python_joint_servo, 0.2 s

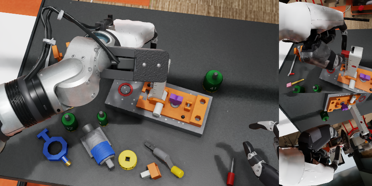R joints 12 -68 13 8 -14 -44 -43, 283 -187 219, 56 71 -42, 64 -6 76, 27, tips 11 84 183, 0 126 182, -11 82 116, -28 85 117, -46 87 119. L joints -87 35 -70 15 -16 46 -23, 412 -9 180, -4 -35 -94, -99 14 -2, 8, tips 6 -89 181, -4 -116 177, -16 -84 118, -33 -83 117, -51 -87 118. Camera 93 -33 765, 40 6 -91, 14 -99 0
right.servo_j([0.215, -1.190, 0.229, 0.144, -0.252, -0.761, -0.753])
right.gripper.move(0.027)
right.move_thumb(0.011, 0.084, 0.183)
right.move_index(0.000, 0.126, 0.182)
right.move_middle(-0.011, 0.082, 0.116)
right.move_ring(-0.028, 0.085, 0.117)
right.move_little(-0.046, 0.087, 0.119)
left.servo_j([-1.520, 0.619, -1.217, 0.254, -0.279, 0.804, -0.406])
left.gripper.move(0.008)
left.move_thumb(0.006, -0.089, 0.181)
left.move_index(-0.004, -0.116, 0.177)
left.move_middle(-0.016, -0.084, 0.118)
left.move_ring(-0.033, -0.083, 0.117)
left.move_little(-0.051, -0.087, 0.118)

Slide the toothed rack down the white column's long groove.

right.gripper.move(0.034)
right.move_thumb(0.011, 0.084, 0.182)
left.servo_j([-1.498, 0.610, -1.229, 0.264, -0.267, 0.787, -0.387])
left.gripper.move(0.000)
